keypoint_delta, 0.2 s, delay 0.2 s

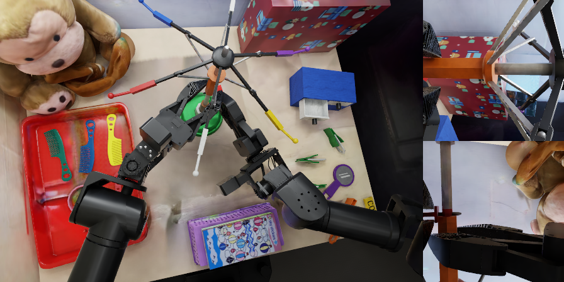R 115 542 217, -56 -10 82, 3 -99 -11, 11. L 91 513 223, 65 5 76, 76 0 -65, 32. Camera 731, 17 97 18, 99 -17 0

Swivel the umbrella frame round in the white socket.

R509501496502494499502503500 L492501490501501500493501504
